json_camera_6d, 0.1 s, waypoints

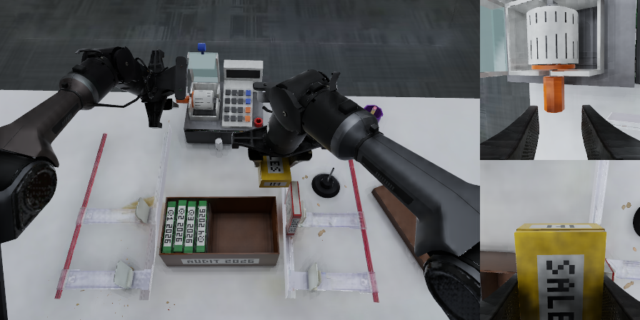R 62 -2 615, -8 43 90, 100 0 9, 54. L -153 -144 767, 28 5 96, -3 100 -5, 32. Camera 692, 0 -54 -84
{"right": {"position": [0.062, -0.002, 0.615], "rotation": [-0.034, -0.904, 0.427, 0.996, 0.005, 0.089], "gripper": 0.054}, "left": {"position": [-0.153, -0.144, 0.767], "rotation": [0.961, 0.014, -0.277, -0.028, 0.999, -0.046], "gripper": 0.032}}

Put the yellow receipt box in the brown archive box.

{"right": {"position": [0.046, 0.022, 0.604], "rotation": [-0.065, -0.895, 0.442, 0.998, -0.052, 0.042], "gripper": 0.044}, "left": {"position": [-0.152, -0.145, 0.767], "rotation": [0.961, 0.015, -0.276, -0.028, 0.999, -0.045], "gripper": 0.032}}
